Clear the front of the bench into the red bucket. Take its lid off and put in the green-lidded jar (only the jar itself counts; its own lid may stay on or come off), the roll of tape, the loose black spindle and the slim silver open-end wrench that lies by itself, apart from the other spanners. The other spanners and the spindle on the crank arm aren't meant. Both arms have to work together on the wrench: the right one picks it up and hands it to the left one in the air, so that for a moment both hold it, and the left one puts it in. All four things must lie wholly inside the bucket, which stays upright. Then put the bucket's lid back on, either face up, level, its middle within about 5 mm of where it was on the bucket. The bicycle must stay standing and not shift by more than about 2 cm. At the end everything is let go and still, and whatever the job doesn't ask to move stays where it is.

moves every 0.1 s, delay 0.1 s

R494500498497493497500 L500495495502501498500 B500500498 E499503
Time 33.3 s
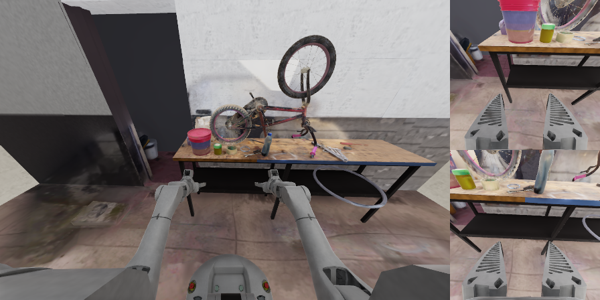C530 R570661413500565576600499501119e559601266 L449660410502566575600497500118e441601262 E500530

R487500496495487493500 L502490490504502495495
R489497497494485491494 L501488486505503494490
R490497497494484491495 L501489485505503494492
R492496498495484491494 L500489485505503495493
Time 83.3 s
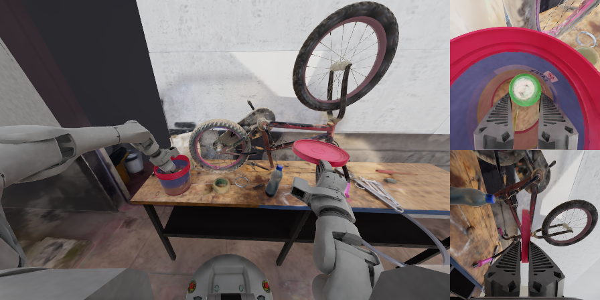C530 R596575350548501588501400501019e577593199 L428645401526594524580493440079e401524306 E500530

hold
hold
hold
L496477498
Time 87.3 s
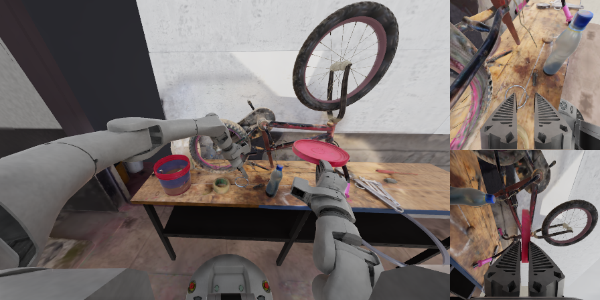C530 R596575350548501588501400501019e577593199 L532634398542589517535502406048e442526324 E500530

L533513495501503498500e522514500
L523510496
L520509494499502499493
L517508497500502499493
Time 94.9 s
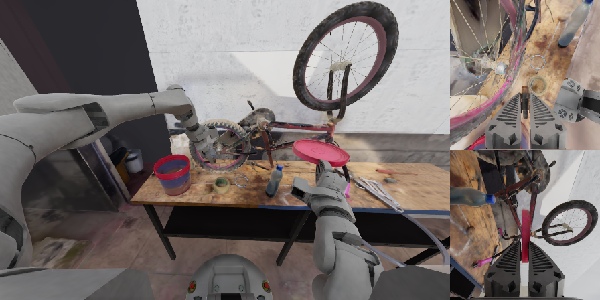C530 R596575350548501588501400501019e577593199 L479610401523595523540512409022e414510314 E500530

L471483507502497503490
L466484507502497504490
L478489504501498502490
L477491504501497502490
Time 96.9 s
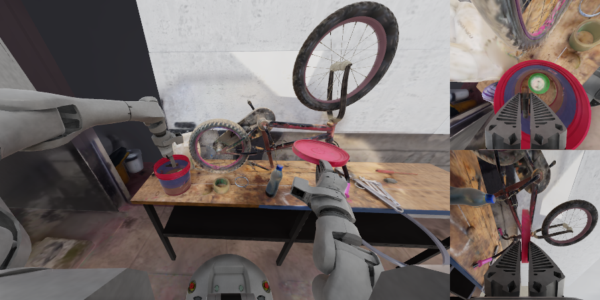C530 R596575350548501588501400501019e577593199 L418623407495597524558522421022e408510310 E500530

L488535502499499501490
L490534502
L494531502
L496526501
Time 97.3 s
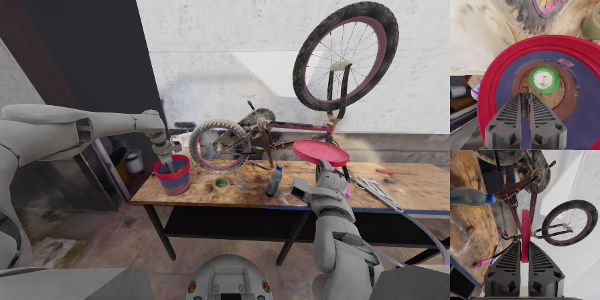C530 R596575350548501588501400501019e577593199 L413637408494597522559521422022e410516312 E500530

L497521501500500501490
L499514502
L502511503
L502509503
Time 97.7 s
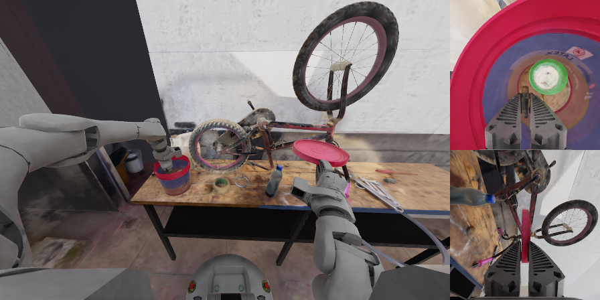C530 R596575350548501588501400501019e577593199 L411645407492597521559522422022e412521314 E500530

L501509502
L501507502
L501506502
L500506501
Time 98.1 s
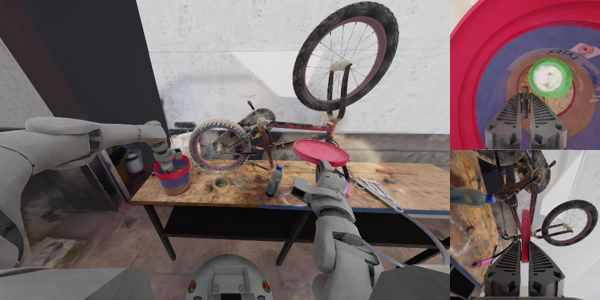C530 R596575350548501588501400501019e577593199 L411648408493597522559522422022e412523314 E500530

L500506500
L500506500
L500506501
L500504501
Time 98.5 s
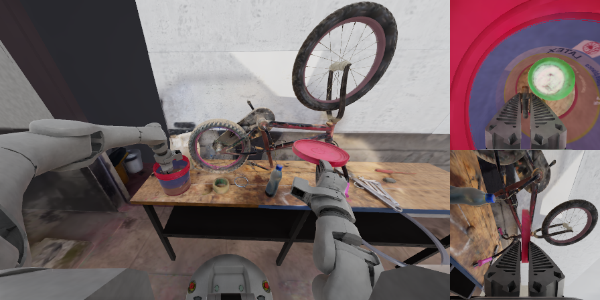C530 R596575350548501588501400501019e577593199 L411650408493597522559522422022e413524314 E500530

hold
hold
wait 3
L501500501500500500514
L501500501500500500512
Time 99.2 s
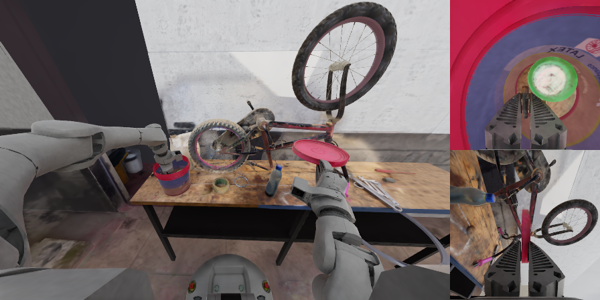C530 R596575350548501588501400501019e577593199 L411651408493597522559522422022e413525315 E500530

L501499500500500500511
hold
hold
hold
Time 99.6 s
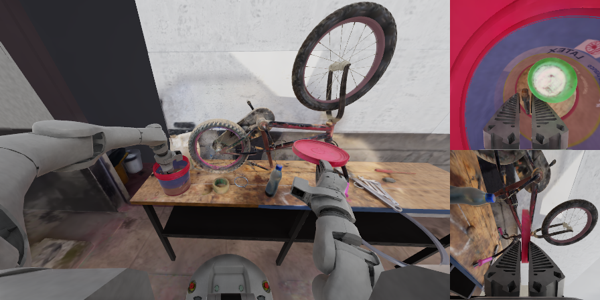C530 R596575350548501588501400501019e577593199 L411651408493597522559522422031e413524314 E500530

hold
L502478496501501499500
L504456493501503498500
L506444490503505496500
L508443488504508495500
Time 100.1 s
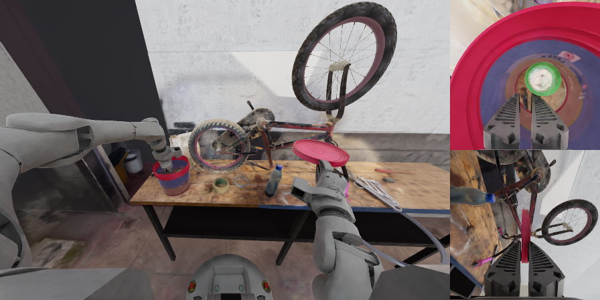C530 R596575350548501588501400501019e577593199 L415638405497597523556521420031e406517309 E500530

L514447486504509495500
L521449489505509494500
L528454491504509494500
L531457492504509494500
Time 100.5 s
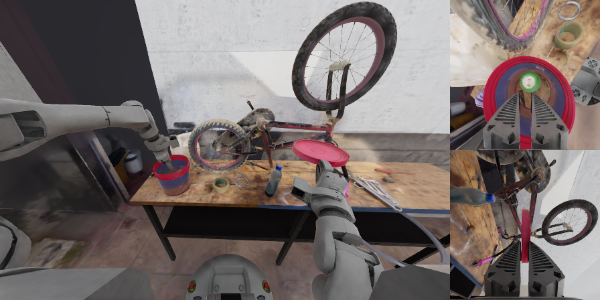C530 R596575350548501588501400501019e577593199 L422621400507596527548520415031e397509299 E500530

L534464495503508494500e489496485
L534470495502507493500e492500490
L532490490499504494500
L534498491498503494500
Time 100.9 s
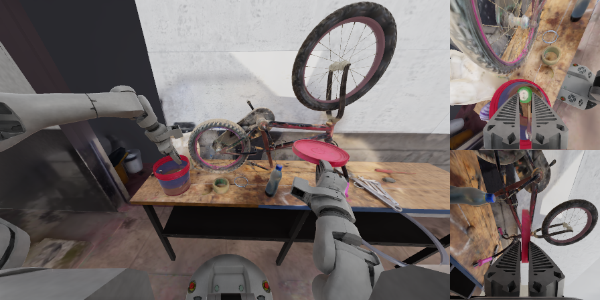C530 R596575350548501588501400501019e577593199 L436607398519594529541520411031e393507294 E500530

L535505493498503495505
L535509493497503496505
L534514492496502497500
L532517493497501498500
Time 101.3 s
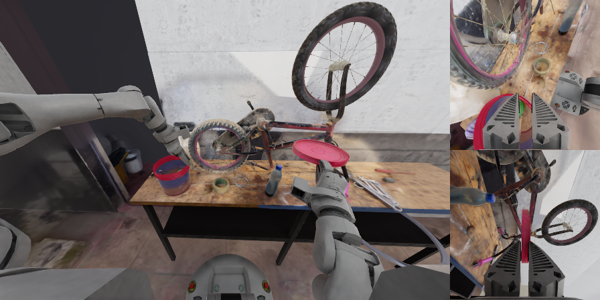C530 R596575350548501588501400501019e577593199 L451608395527593526539514409034e395508296 E500530

L531519492497501499500
L531521491497502500500
L531521491497502500500
L530521491496502499500
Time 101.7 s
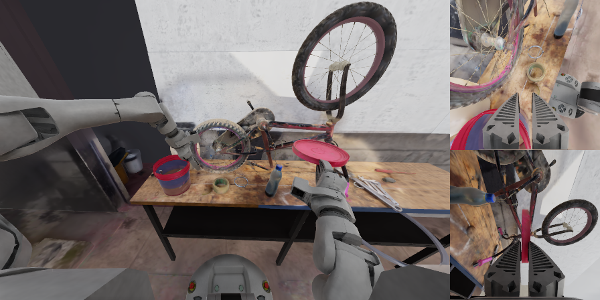C530 R596575350548501588501400501019e577593199 L463615392529593522538510408034e399510302 E500530

L530522492496501499500e513517515
L529522492497501500500e514518515
L528527489496501501500
L529524490496501500500
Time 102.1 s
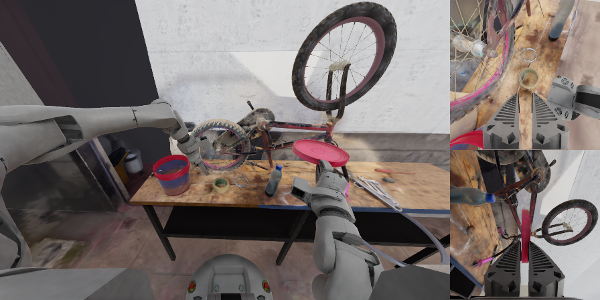C530 R596575350548501588501400501019e577593199 L475622390530594518536506407034e404516308 E500530

L530522491497501499500
L528521492497501500500
L518514494
L515512495498501500505
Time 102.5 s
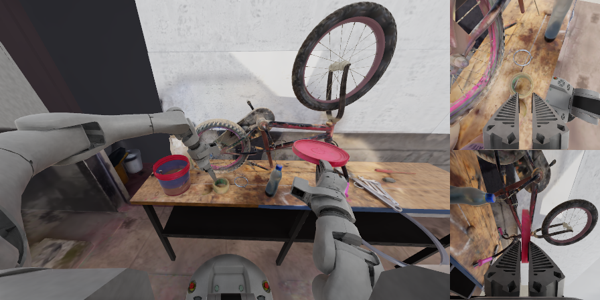C530 R596575350548501588501400501019e577593199 L486630387531594514535502406034e411520313 E500530

L514512496
L515512496
L512510497498500500500
L507508497
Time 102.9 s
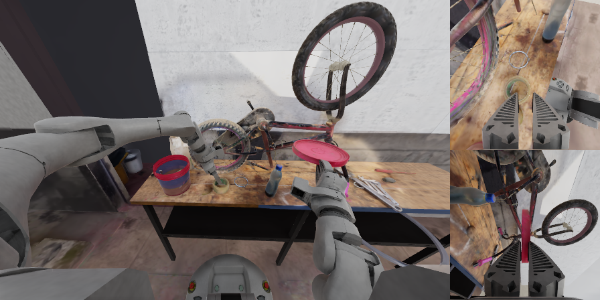C530 R596575350548501588501400501019e577593199 L492634386531594512534501406038e414522315 E500530

L506507497
L505507497
L505506498
L504505498499500500500
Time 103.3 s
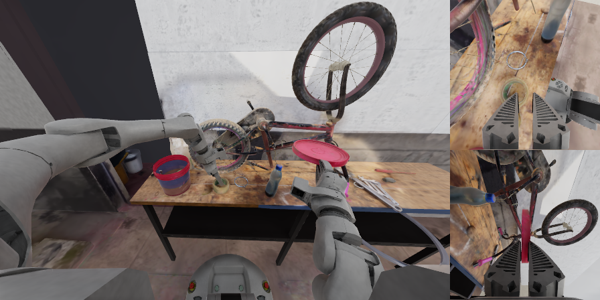C530 R596575350548501588501400501019e577593199 L494636385531594511534500406038e417524317 E500530

L504504498
L504504498
L504505498
L502504499e504496502
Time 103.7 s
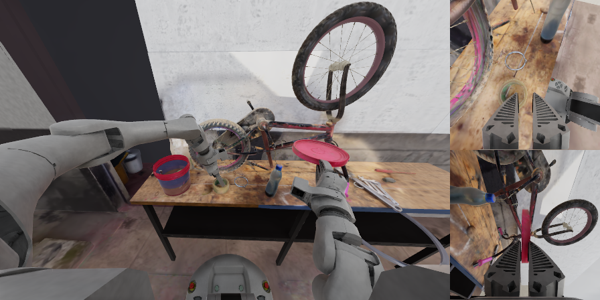C530 R596575350548501588501400501019e577593199 L496638385532594510534499406038e418524317 E500530

L501502499e503495501
L501497504
L501498503
L501499502
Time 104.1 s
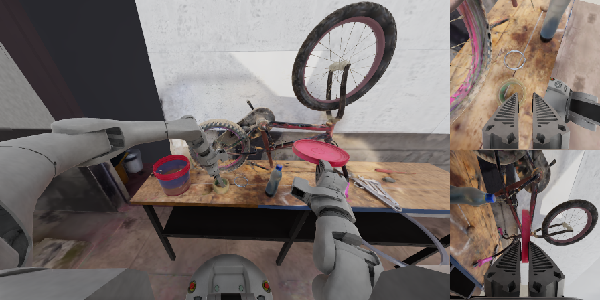C530 R596575350548501588501400501019e577593199 L496639384531595510534498406038e419524318 E500530

L501499501
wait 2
L502511501
L503520501
L502524499
L500515499
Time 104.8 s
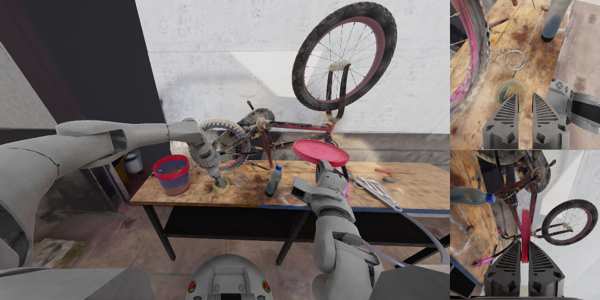C530 R596575350548501588501400501019e577593199 L497642385532594510534499406038e420526318 E500530

L500513499
L500513500
L500514499
L500511500
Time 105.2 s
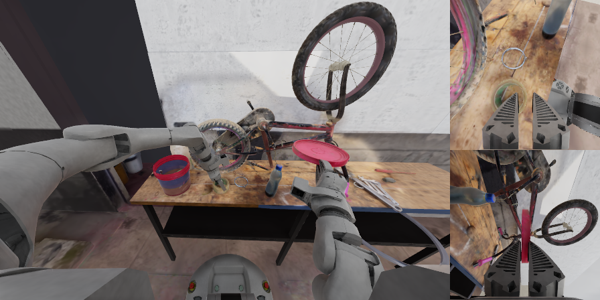C530 R596575350548501588501400501019e577593199 L498647385532594510534499406038e421528319 E500530

L499510499
L499509499
L499508499
L499508500
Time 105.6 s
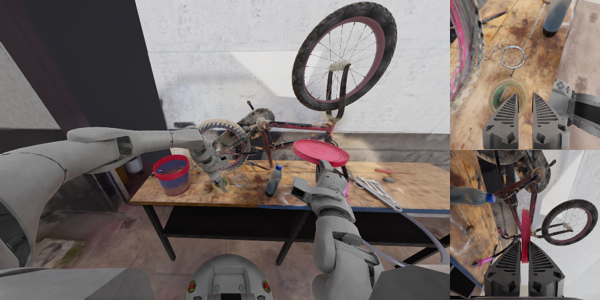C530 R596575350548501588501400501019e577593199 L498650385532594510534499406038e422530319 E500530

L499508500
L499507499
L499505499
L498503499
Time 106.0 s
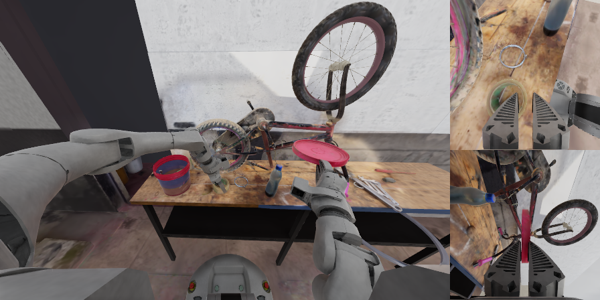C530 R596575350548501588501400501019e577593199 L499651385532594510534498406038e422531319 E500530

L498503500
L498503500
L498503499
L499502499
hold
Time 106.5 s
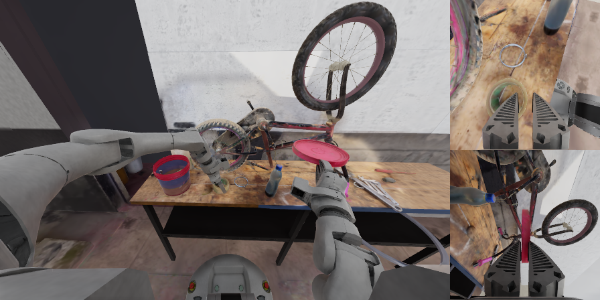C530 R596575350548501588501400501019e577593199 L498652385532594510534499406038e423531319 E500530

hold
hold
L500500500500501500461
L500500500500501500461
L500499500500500499481
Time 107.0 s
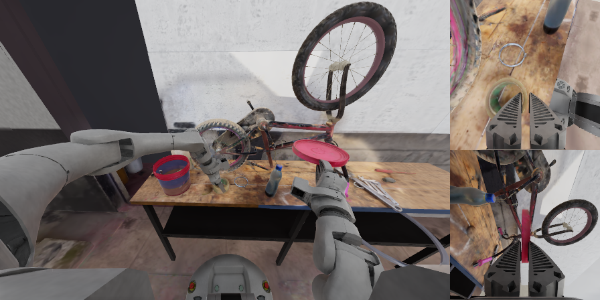C530 R596575350548501588501400501019e577593199 L498653385531594510534499406016e423531319 E500530

L500498500500500499488
L501499500500500500488
L502499500500500500488
L498484500
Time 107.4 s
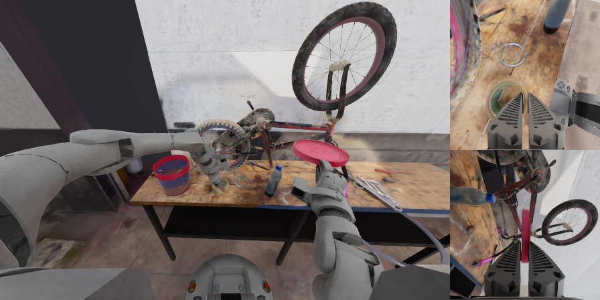C530 R596575350548501588501400501019e577593199 L498652385532594510533499406012e422531319 E500530

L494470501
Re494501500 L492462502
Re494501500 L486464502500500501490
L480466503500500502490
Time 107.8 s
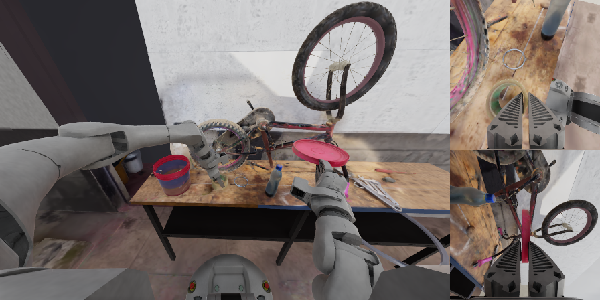C530 R596575350548501588501400501019e576593199 L496642385532594510533498406012e419525318 E500530

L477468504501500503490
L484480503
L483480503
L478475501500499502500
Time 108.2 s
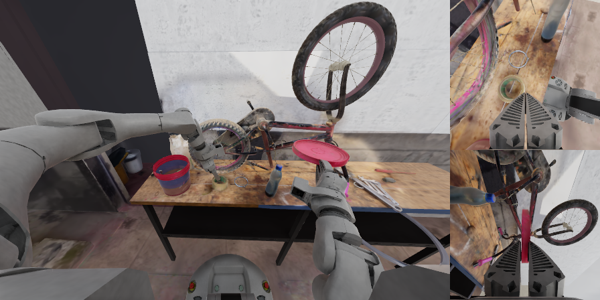C530 R596575350548501588501400501019e576593198 L490631385530595510533499406000e416518316 E500530

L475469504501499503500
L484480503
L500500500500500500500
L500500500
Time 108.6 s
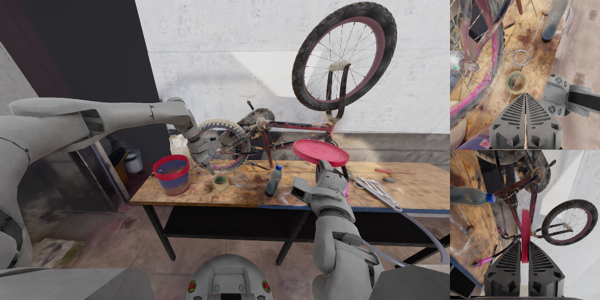C530 R596575350548501588501400501019e576593198 L484623386528595511533501406000e413513313 E500530

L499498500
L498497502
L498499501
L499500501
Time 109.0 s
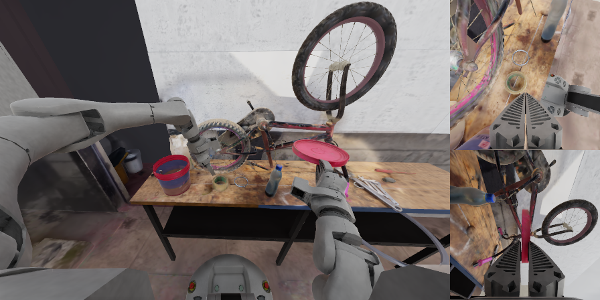C530 R596575350548501588501400501019e576593198 L484623386529595510533500406000e413513314 E500530

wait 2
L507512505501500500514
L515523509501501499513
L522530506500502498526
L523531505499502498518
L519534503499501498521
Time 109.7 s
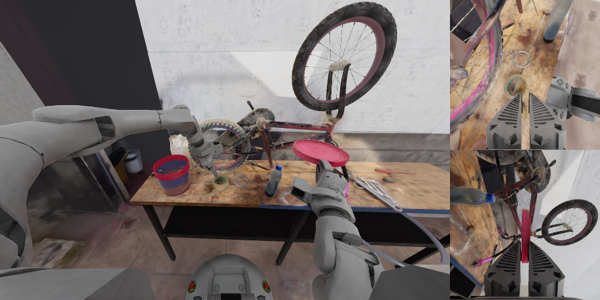C530 R596575350548501588501400501019e576593198 L491632390530595510532500405025e418518317 E500530

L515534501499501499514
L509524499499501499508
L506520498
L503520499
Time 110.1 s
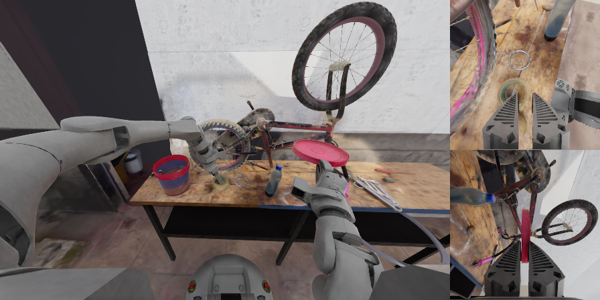C530 R596575350548501588501400501019e576593198 L495641390532594509531499405037e422524319 E500530

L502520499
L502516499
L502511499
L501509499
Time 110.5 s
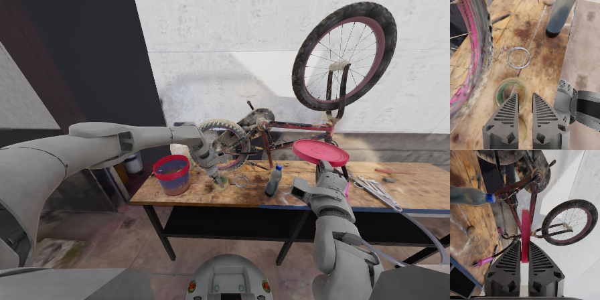C530 R596575350548501588501400501019e576593198 L495647391532594509531499405037e424527320 E500530

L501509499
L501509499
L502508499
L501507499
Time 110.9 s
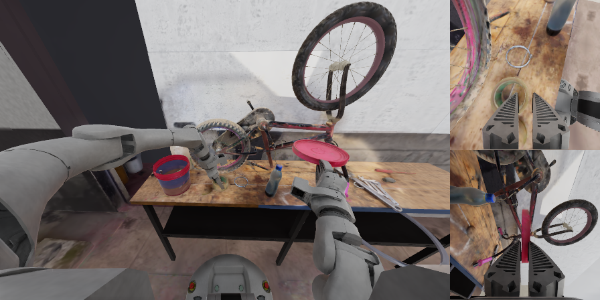C530 R596575350548501588501400501019e576593198 L495649391532594509531499405037e425529320 E500530

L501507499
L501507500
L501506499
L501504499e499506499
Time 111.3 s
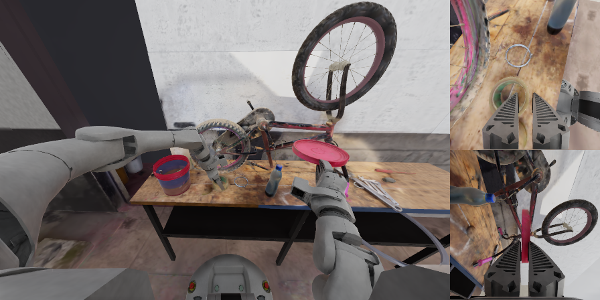C530 R596575350548501588501400501019e576593198 L496651391532594509531499405037e425530320 E500530

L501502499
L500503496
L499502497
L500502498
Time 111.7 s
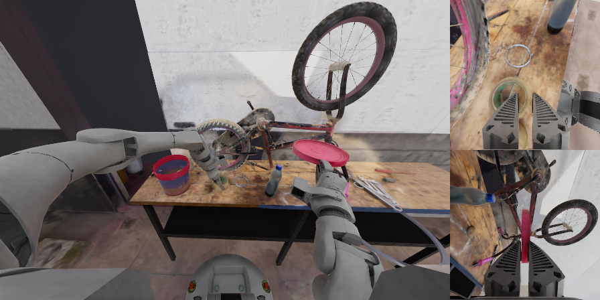C530 R596575350548501588501400501019e576593198 L496652391532594510531499405037e425531320 E500530

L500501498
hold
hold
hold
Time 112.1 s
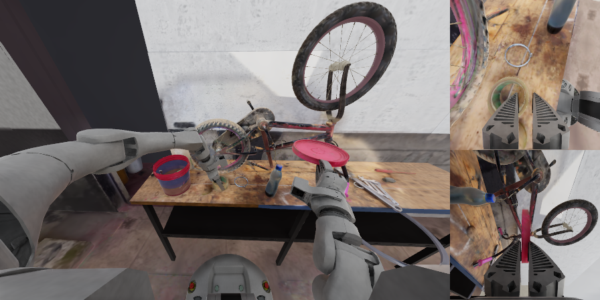C530 R596575350548501588501400501019e576593198 L496652390532594509531499405037e425531320 E500530

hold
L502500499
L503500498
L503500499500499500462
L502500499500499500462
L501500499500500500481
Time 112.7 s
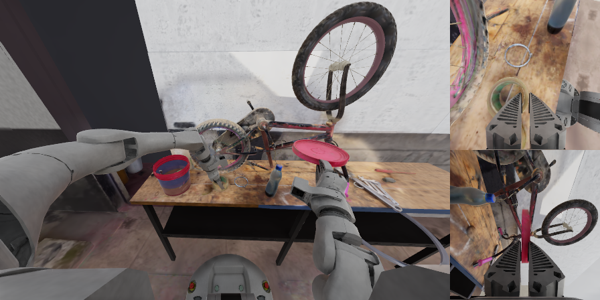C530 R596575350548501588501400501019e576593198 L496652390532594510531499405015e425531320 E500530

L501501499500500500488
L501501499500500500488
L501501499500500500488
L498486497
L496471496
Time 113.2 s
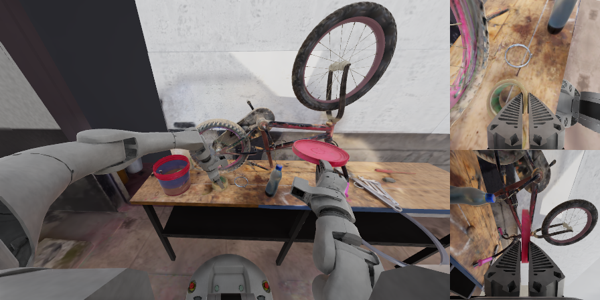C530 R596575350548501588501400501019e576593198 L496652390532594510531499405012e424531320 E500530

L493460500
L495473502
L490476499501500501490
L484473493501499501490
